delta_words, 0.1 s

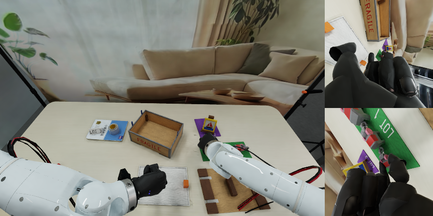R 239 676 389, 22 98 2, 7 1 -100, 18, tips -3 -139 188, -2 -164 187, -20 -127 109, -5 -129 101, 11 -125 93. L -43 554 223, -7 82 57, 91 -18 36, 37, tips -29 112 192, -29 158 187, -33 122 110, -15 126 104, -3 128 97. Camera 704, -1 70 72, 100 1 0

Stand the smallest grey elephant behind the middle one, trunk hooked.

R right 0 open 23t498502501i499498501m500500500r500500500l500500500 L right 0 tipaway 0 open 3t501501500i500499500m500500500
